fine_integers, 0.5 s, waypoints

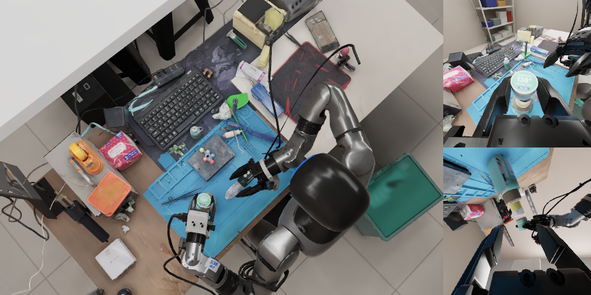R 176 93 158, 26 90 -34, -83 39 39, 53. L 209 181 178, 57 -75 -33, -80 -60 0, 37. Camera 122 203 1201, 15 -15 -98, -68 -73 0
17561,9275,15834,-8749,19084,11165,5292,20857,18057,17836,19833,-9843,14046,3711

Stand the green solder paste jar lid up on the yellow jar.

17586,9278,15851,-8749,19081,11163,5326,20713,17983,17110,19792,-9832,13965,0
